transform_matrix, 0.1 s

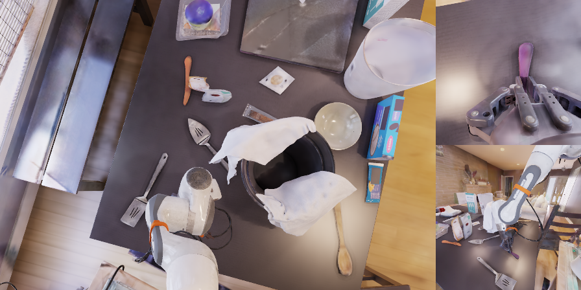R 398 129 26, -36 0 -93, -3 100 1, 17. Camera 519 72 1431, 10 5 -99, 47 -88 0
matrix: -0.933 -0.032 -0.358 0.398 -0.033 0.999 -0.002 0.129 0.358 0.010 -0.934 0.026; gripper: 0.017

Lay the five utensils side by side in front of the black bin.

matrix: -0.935 -0.084 -0.343 0.409 -0.085 0.996 -0.012 0.134 0.343 0.018 -0.939 0.019; gripper: 0.046
